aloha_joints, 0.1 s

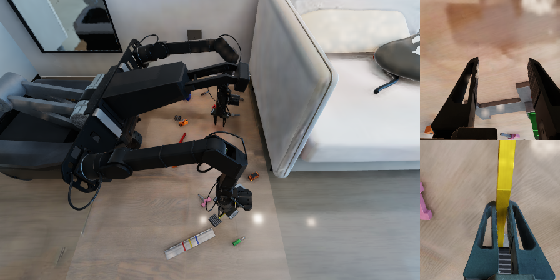R joints -8 90 -60 -17 13 -45, 347 -347 70, 9 10 -99, 70 -71 -1, 10. L joints -22 99 -65 -16 8 -82, 309 178 49, -2 -22 -98, 96 -27 4, 43. Camera 287 -663 980, -2 61 -79, 100 5 1
[-0.383, 1.736, -1.134, -0.282, 0.135, -1.423, 0.42, -0.139, 1.564, -1.054, -0.304, 0.227, -0.788, 0.10]

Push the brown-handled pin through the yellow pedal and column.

[-0.212, 1.657, -0.948, -0.365, 0.038, -1.216, 0.42, -0.138, 1.463, -0.697, -0.541, 0.203, -0.740, 0.00]
